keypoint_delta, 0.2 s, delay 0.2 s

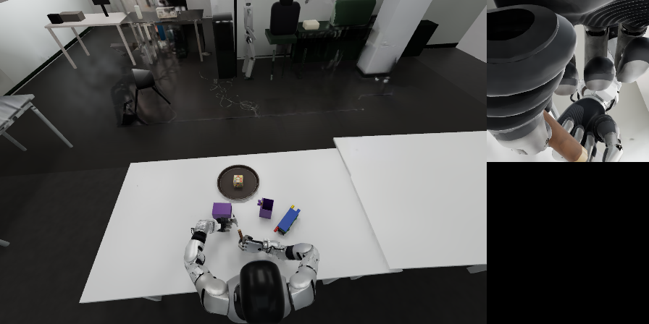R -23 1016 336, -56 43 71, 82 39 42, 14, tips -5 -86 129, -7 -113 129, 4 -79 86, 19 -84 84, 33 -87 74. L -62 996 424, 100 1 9, -5 92 38, 13, tips -10 83 132, -12 109 132, -1 79 85, 14 83 83, 28 83 77. Camera 1062, -1 77 64, 100 2 0

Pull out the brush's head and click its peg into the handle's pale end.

R500500500511505506489495494t500500500i500500500m500500500r500500500 L503499501501485493499509503t500500500i500500500
